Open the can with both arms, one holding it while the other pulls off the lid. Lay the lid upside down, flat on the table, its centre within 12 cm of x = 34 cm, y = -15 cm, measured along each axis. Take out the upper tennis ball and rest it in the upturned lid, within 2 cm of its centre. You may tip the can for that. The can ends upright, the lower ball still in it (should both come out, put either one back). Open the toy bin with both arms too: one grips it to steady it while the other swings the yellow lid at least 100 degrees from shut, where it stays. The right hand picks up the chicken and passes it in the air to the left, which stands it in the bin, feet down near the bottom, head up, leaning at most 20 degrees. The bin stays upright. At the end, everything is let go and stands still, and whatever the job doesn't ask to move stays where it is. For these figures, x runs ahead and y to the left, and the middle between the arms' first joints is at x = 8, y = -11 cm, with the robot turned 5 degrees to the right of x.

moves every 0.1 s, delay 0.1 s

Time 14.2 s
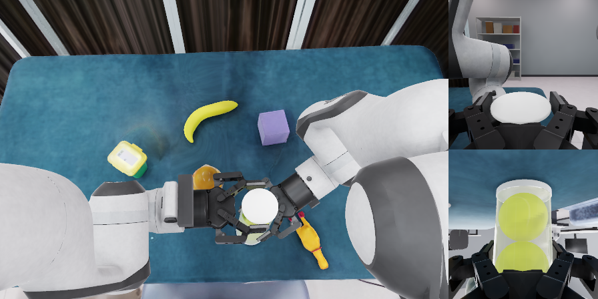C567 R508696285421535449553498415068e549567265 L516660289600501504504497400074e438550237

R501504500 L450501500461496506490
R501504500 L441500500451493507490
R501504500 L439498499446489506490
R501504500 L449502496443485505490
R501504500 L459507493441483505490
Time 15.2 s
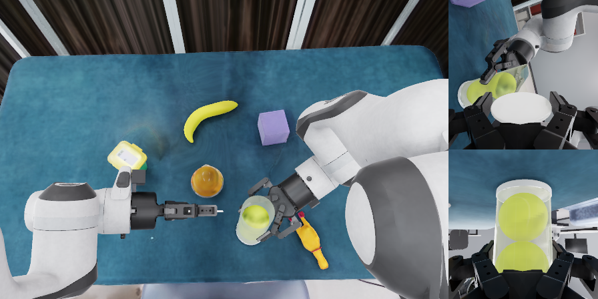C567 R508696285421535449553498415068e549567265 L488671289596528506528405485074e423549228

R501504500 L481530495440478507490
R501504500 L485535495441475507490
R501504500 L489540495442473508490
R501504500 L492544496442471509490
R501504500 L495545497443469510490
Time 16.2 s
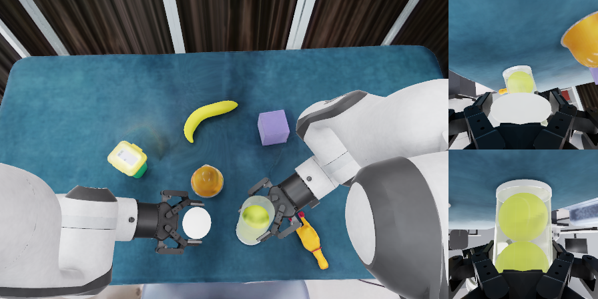C567 R508696285421534449553498415068e549567265 L481695287585553505503485599074e438552241

R501504500 L498544502488492504490e541527547
R501504500 L499537503494495502490
R501504500 L498530504497496500490
R501504500 L497521505500497500490
R501504500 L498514506501497499490
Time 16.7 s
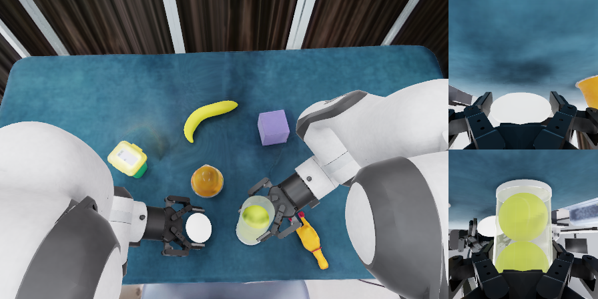C567 R508696285421534449553498415068e549567265 L481709286581558501498501600074e451559254

R501504500 L499507505502497499490
R501504500 L499503505502497499490
R501504500 L499501505503497499514
R501504500 L499501505503497499510
R501504500 L499501505503497499510
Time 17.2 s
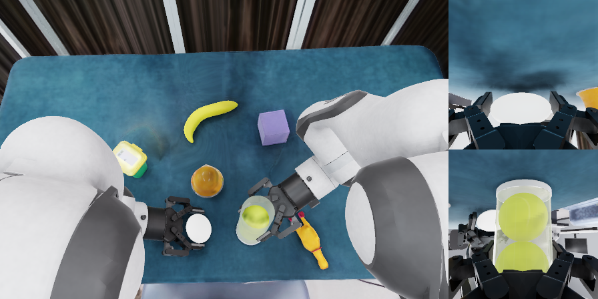C567 R508696285421534449553498415068e549567265 L481711286581558501498502600077e454561257

R501504500 L499501504503497499508
R501504500 L499501503
R501504500
R501504500
R501504500
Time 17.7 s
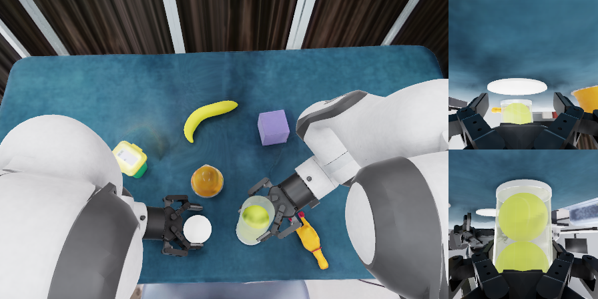C567 R508696285421534449553498415068e549567265 L480711288582557504495500600085e453562258

R501504500
R501504500 L501499498
R501504500 L500499498
R501504500 L498497498
R501504500 L496496498
R501504500 L491493498
R501504500 L486489498
R501504500 L478486497
R501504500 L474483496
R501504500 L473482496
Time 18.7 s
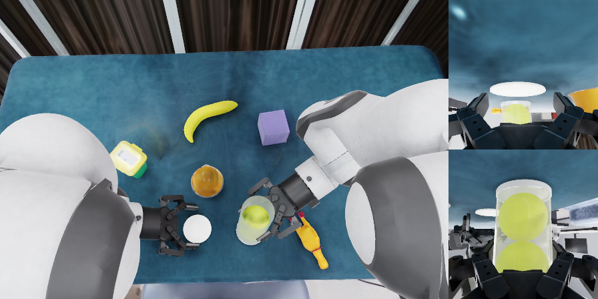C567 R508696285421534449553498415068e549567265 L477711288581558505495500600085e452562258

R501504500 L474481496
R501504500 L480482496
R501504500 L485484496
R501504500 L492486496
R501504500 L497488496
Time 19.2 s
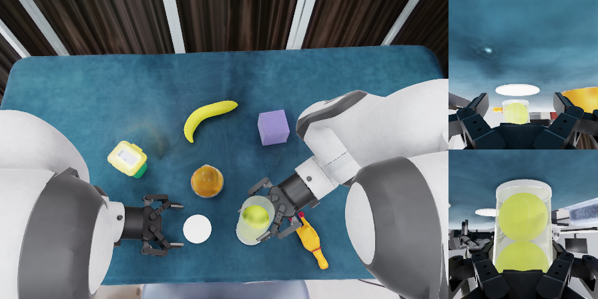C567 R508696285421534449553498415068e549567265 L468709288581558505494500600085e447560258

R501504500 L500489496
R501504500 L500489496
R501504500 L500489496
R501504500 L500489496
R501504500 L500490497
R501504500 L500492498
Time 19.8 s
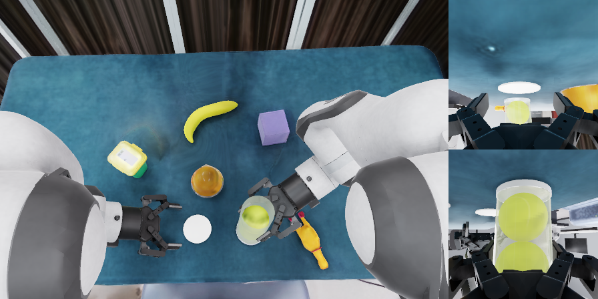C567 R508696285421534449553498415068e549567265 L468708287582558504495499600085e446559257

R501504500 L500495499
R501504500
R501504500 L499502500
R501504500 L498504501
R501504500 L498504500
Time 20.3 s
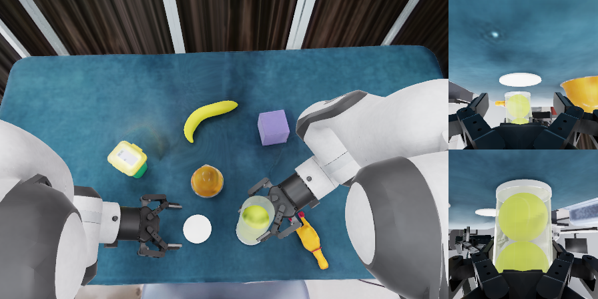C567 R508696285421534449553498415068e549567265 L468705287583556505495499600085e444557254

R501504500 L499504500
R501504500 L500503500
R501504500 L500503500
R501504500 L501503500
R501504500 L501502500
R501504500 L501502500
R501504500 L500502501
